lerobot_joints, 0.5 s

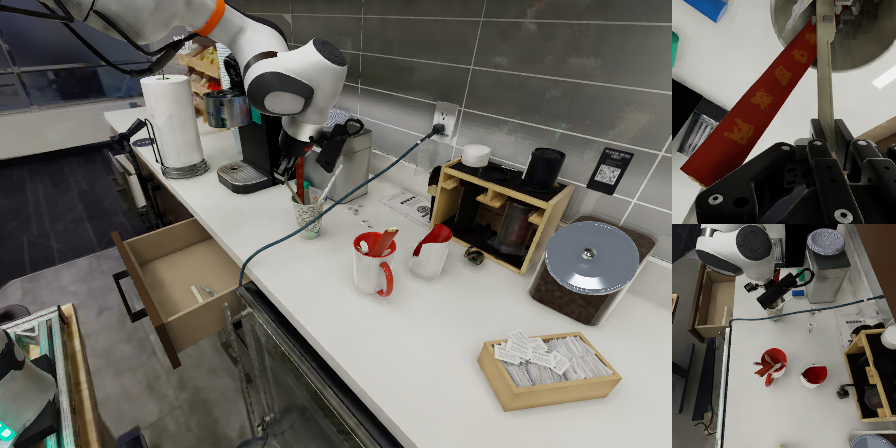R joints -17 16 16 -105 29 115 -141, 613 91 364, -5 50 -86, -82 -51 -25, 13. Camera 245 -581 722, 52 65 -55, 78 -62 1
{"j1.pos": -16.9, "j2.pos": 16.0, "j3.pos": 16.1, "j4.pos": -104.7, "j5.pos": 28.8, "j6.pos": 115.0, "j7.pos": -141.3, "grip.pos": 14}

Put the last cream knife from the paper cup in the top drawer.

{"j1.pos": -16.6, "j2.pos": 12.0, "j3.pos": 16.4, "j4.pos": -104.9, "j5.pos": 28.5, "j6.pos": 111.6, "j7.pos": -139.7, "grip.pos": 0}
